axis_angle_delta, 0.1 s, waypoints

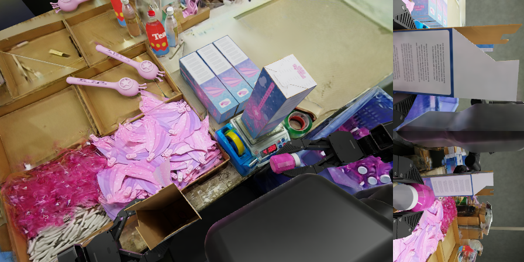R 147 -198 270, 26 95 -20, 96 -27 -4, 42. L 172 131 246, 4 -98 -18, -100 -4 1, 86. Camera 156 53 780, 32 -17 -93, -46 -89 0

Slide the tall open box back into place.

right position: 0.7 3.2 1.7; rotation: 0.90 -0.33 0.30 6.6; gripper: 0.0
left position: 0.3 -1.3 -0.1; rotation: -0.42 -0.28 -0.86 0.6; gripper: 4.6
